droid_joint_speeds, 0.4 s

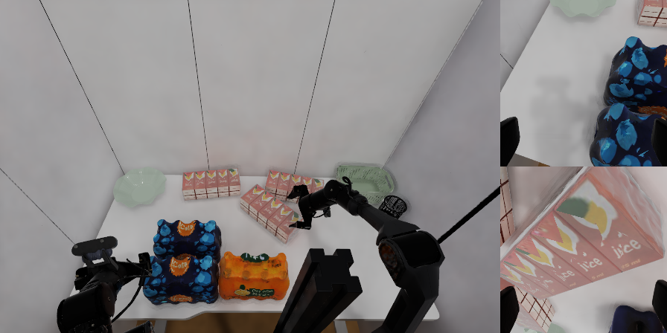R joints 14 106 -74 30 44 80, 397 -124 139, 27 44 -86, -95 -1 -30, 99. L joints 25 25 -41 -6 65 8, 147 347 270, 65 21 -73, 29 -96 -2, 100. Camera -115 51 891, 70 -2 -72, 0 -100 3

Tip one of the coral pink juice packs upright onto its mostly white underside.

[0.06, 0.33, -0.62, -0.16, 0.36, -1.35, 0.00, 0.00, 0.00, 0.00, 0.00, 0.00, 0.00, 0.00]
